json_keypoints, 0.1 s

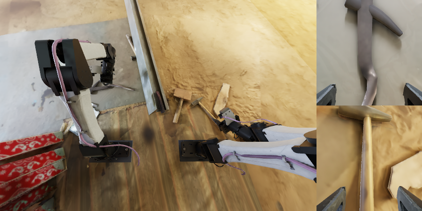R 169 -385 92, 63 20 -75, 54 -81 24, 52. L 433 347 91, -7 52 -85, 99 15 1, 68. Camera 61 -4 655, 31 -2 -95, -1 -100 2
{"right": {"points": [93.4, -409.0, 181.9, 149.1, -355.7, 83.0, 188.3, -414.2, 100.1]}, "left": {"points": [441.4, 284.0, 192.6, 476.3, 353.8, 91.3, 389.1, 340.3, 90.4]}}

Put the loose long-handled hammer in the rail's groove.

{"right": {"points": [93.3, -408.9, 181.7, 148.9, -355.5, 82.8, 188.3, -414.2, 100.0]}, "left": {"points": [439.0, 283.7, 193.1, 471.9, 358.4, 94.4, 383.7, 343.1, 94.1]}}
